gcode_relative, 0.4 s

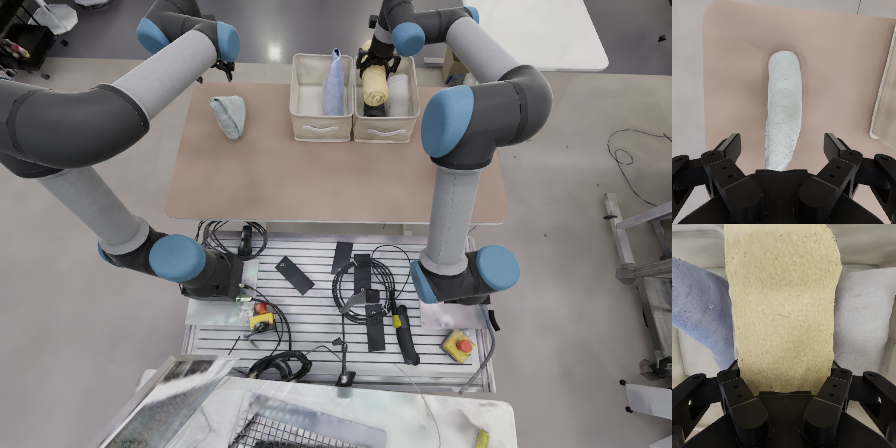R 665 -107 182, -1 13 -99, 4 -99 -13, 67. L 586 407 226, 0 0 -100, 11 -99 0, 85. Camera -187 5 1000, 35 0 -94, 3 -100 1

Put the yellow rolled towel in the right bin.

T1 G91 G1 X-3.7 Y-1.7 Z-20.8 A0.3 B-0.3 C-0.4 S27.4
T2 G91 G1 X0.0 Y0.0 Z0.0 A0.0 B0.0 C0.0 S85.0
